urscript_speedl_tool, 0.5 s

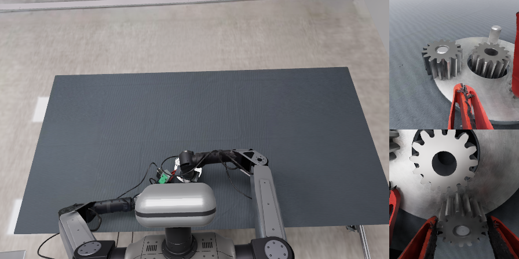R -51 1172 242, -3 99 -10, 95 0 -32, 41. L -106 1190 282, 66 31 68, 71 2 -70, 0. Camera 1205, -1 92 40, 100 1 0

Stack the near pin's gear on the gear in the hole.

speedl(in_tool([0.004, -0.002, -0.050, -0.01, -0.01, -0.12]), a=5) # right
rq_move(190) # right
speedl(in_tool([0.000, 0.000, 0.000, 0.00, 0.00, 0.00]), a=5) # left
rq_move(255) # left
